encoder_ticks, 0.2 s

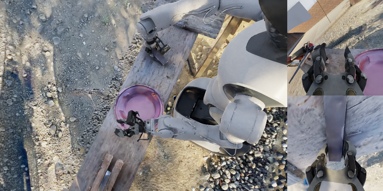R joints 1 -94 -57 -33 -102 -39 -61, 453 -72 23, -29 10 -95, 34 94 0, 50. L joints 104 -91 -109 -114 112 2 -13, 418 455 190, 89 44 -13, 33 -81 -49, 55. Camera 288 415 1106, 9 -18 -98, -90 -44 0
2056,974,1398,1670,887,1609,1350,50,3232,1015,812,746,3322,2074,1901,55

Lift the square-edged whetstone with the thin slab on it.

2169,1029,1440,1516,942,1533,1416,8,3302,1033,864,757,3392,2104,2035,56
